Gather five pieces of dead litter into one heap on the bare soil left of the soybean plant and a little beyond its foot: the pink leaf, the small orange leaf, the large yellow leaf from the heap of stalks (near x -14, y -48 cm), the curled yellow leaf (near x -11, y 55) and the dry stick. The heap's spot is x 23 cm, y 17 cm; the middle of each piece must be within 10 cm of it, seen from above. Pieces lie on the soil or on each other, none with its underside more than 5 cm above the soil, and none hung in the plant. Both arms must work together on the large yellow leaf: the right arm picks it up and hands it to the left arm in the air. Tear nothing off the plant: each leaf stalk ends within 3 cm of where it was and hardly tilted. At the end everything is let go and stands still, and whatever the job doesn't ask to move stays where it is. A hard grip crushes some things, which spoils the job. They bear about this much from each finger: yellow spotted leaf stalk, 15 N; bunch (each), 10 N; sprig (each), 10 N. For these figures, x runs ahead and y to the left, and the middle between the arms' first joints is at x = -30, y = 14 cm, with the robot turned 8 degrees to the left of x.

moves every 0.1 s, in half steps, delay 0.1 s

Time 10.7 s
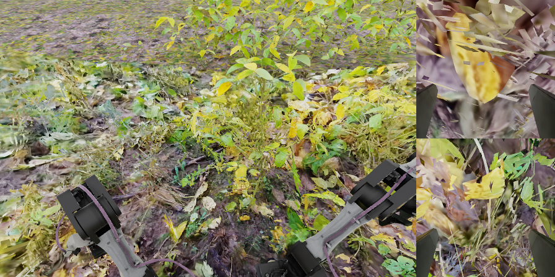C544 R661694342510588454404497473087 L403735342481597483436500577087

L504526498
L504528496
L505528492
L503528492
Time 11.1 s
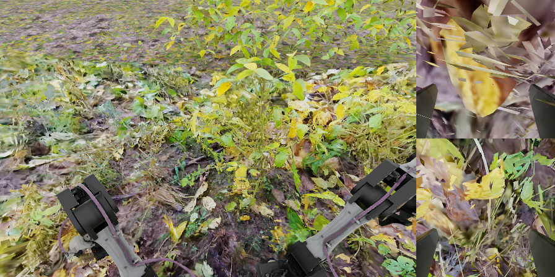C544 R661694342510588454404497473087 L403740342480597484436500576087

L503524492498498496500
L504518494
L502512496
L502508500
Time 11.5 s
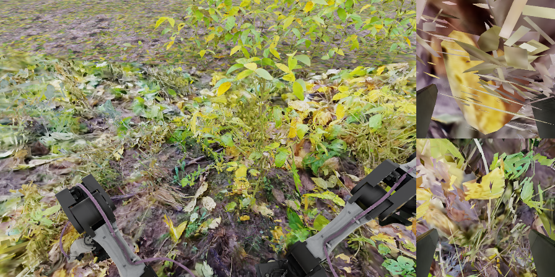C544 R661694342511588454404497473087 L402743341481597482435501576087

L502510498
L502510498
L502510496
L504510496
